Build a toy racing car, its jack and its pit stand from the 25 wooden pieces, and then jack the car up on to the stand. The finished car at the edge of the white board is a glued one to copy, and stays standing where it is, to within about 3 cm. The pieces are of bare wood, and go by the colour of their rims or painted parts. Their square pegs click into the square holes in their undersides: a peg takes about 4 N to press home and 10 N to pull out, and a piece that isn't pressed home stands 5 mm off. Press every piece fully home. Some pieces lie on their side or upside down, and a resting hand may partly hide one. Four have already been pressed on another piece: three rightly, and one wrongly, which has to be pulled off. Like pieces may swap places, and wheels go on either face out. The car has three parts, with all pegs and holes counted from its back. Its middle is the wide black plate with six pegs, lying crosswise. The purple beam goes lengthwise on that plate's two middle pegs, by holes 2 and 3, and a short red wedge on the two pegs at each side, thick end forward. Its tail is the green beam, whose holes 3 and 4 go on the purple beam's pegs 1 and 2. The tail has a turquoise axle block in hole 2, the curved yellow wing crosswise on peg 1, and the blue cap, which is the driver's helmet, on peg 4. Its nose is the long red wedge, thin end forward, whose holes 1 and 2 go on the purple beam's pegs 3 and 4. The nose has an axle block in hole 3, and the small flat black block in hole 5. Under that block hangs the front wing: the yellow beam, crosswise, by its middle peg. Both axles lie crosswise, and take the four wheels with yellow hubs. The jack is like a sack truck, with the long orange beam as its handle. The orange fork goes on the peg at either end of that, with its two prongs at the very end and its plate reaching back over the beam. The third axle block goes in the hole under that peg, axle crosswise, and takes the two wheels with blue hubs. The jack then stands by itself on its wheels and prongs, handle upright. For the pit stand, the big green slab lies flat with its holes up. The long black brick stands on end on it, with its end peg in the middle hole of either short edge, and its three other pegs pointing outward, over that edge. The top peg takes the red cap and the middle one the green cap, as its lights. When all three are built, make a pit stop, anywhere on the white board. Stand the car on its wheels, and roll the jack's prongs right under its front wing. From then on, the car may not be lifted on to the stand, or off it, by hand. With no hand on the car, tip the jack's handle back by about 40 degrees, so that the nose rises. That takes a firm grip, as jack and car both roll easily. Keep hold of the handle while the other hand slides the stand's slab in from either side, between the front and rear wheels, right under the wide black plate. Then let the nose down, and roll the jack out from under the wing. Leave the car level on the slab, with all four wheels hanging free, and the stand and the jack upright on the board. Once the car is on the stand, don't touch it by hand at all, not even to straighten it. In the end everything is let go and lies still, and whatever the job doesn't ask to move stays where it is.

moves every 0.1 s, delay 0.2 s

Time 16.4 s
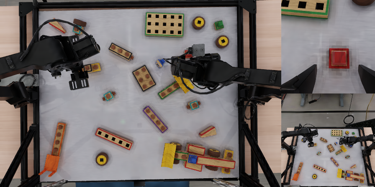C589 R550707291497587549600500508052 L446690278502600502520501402045

hold
R501509505
R501517510
R500519512
R499516511
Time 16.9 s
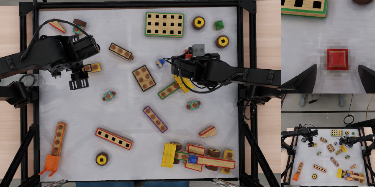C589 R550710293497587549600500507052 L446690278502600502520501402045

R500509506500501500460
R500503501500501500460
R499501499500500500461
R499500500500500500470
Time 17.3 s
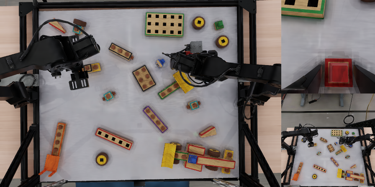C589 R550714296497587549600499507030 L446690278502600502520501402045

R500500500500500500470
R500500500500500500470
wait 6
R499491500 L499493504500498499534
R497482501 L497486509499497498534
